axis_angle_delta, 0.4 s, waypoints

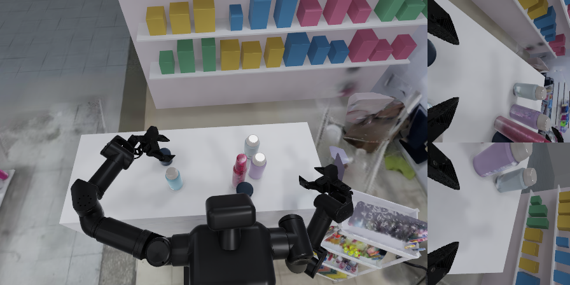R 382 -440 113, 75 33 -57, 40 -92 0, 95. L 536 230 163, 25 -71 -66, -95 -33 0, 95. Camera -125 40 1302, 52 -1 -86, -6 -100 -2

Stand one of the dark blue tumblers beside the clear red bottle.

left position: 1.5 9.0 -7.9; rotation: 0.89 0.33 -0.32 3.4
